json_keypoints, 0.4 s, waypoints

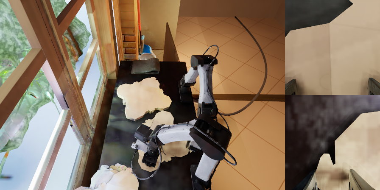R 17 111 21, 27 29 -92, 93 -32 17, 36. L 232 178 15, 10 -4 -99, -32 -95 1, 76. Camera 256 606 936, 3 -69 -72, -100 -4 0
{"right": {"points": [-15.2, 75.7, 131.4, -8.9, 119.6, 16.5, 43.0, 102.0, 26.1]}, "left": {"points": [219.5, 183.5, 134.6, 216.5, 132.8, 15.7, 247.1, 224.0, 14.9]}}

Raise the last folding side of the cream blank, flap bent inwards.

{"right": {"points": [-7.6, 70.6, 160.0, -2.4, 113.7, 44.7, 50.2, 96.3, 54.3]}, "left": {"points": [207.7, 189.4, 121.1, 192.8, 143.0, 1.4, 222.6, 234.2, 0.8]}}
